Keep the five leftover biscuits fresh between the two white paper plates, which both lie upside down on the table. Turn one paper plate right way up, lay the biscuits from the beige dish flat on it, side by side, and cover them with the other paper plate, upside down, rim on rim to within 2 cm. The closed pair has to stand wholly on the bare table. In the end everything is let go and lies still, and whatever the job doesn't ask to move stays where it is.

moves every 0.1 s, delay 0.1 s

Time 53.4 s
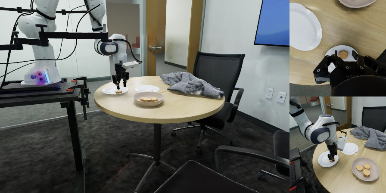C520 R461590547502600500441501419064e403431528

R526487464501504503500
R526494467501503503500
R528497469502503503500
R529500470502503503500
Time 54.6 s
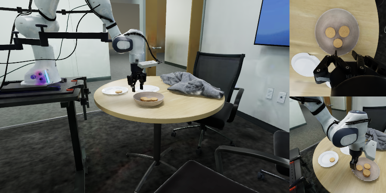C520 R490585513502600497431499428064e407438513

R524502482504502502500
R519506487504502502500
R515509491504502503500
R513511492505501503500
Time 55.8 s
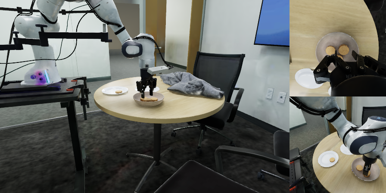C520 R503590500502600497427499432064e413449507

R500501500504500503500
R499500502504500503500
R498499503504499502500
R498499503504499502500
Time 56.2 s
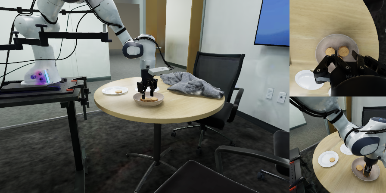C520 R504591499502600497427499432064e414450507

R497499503504499502500
R498498503503500502500
R499498502
R500499502
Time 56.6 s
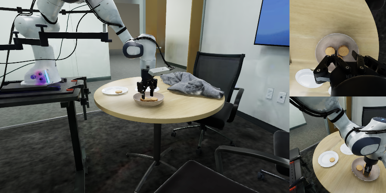C520 R503591500500600499427499432064e414450506

hold
hold
hold
hold
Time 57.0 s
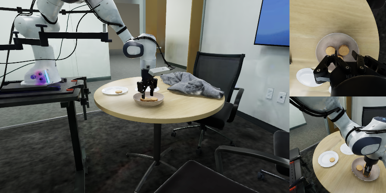C520 R504591500500600500427500432064e414451506

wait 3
R504505499
R508511499
R507514499
R505515499
R502511500
R500506500
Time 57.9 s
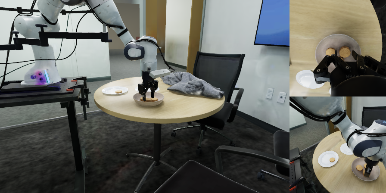C520 R505594500499600501426500432064e415453505

R499501500
R499499500
R498498500
R497497500
R497497500499499499460
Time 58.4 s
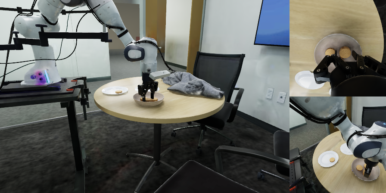C520 R504595500499600501426500432064e415454505

R497497500499499499460
R497497500499499499460
R497497500499499499460
R497497500499499499460
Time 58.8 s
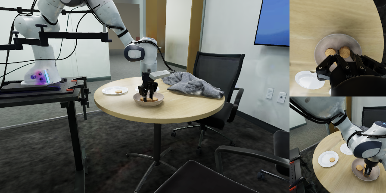C520 R504595500499600501426500432046e415454505

R497497500499499499460
R497497500499499499460
R497497500
R498497499
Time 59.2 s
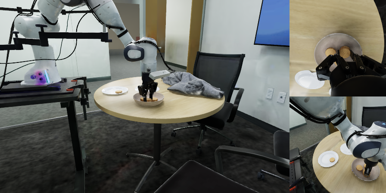C520 R504595501499600501427500432046e415454505

R499498498
R499499498
R498494498
R496489499
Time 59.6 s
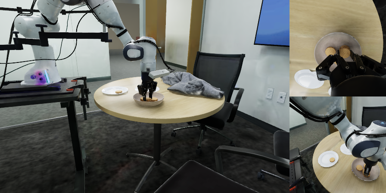C520 R504594501500600501427500431046e415452505

R490474505499498500490
R485460512499496500490
R474465521500495500490
R465474528500495501490
